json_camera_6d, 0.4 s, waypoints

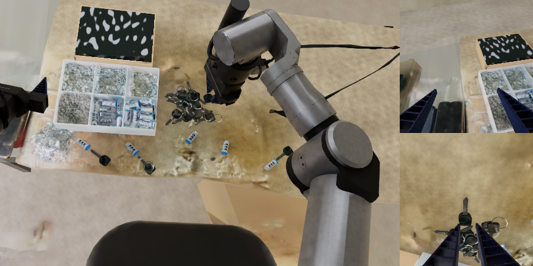R 32 -97 897, -16 25 95, 39 91 -18, 28. L -376 -121 712, 4 -66 75, 97 21 12, 103. Camera 857, 16 -25 -96
{"right": {"position": [0.032, -0.097, 0.897], "rotation": [0.909, -0.340, 0.240, 0.385, 0.905, -0.178], "gripper": 0.028}, "left": {"position": [-0.376, -0.121, 0.712], "rotation": [0.236, -0.726, -0.645, 0.971, 0.205, 0.124], "gripper": 0.103}}

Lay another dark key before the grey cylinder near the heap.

{"right": {"position": [0.030, -0.100, 0.897], "rotation": [0.911, -0.337, 0.237, 0.382, 0.907, -0.177], "gripper": 0.028}, "left": {"position": [-0.376, -0.121, 0.712], "rotation": [0.236, -0.727, -0.645, 0.971, 0.206, 0.123], "gripper": 0.103}}
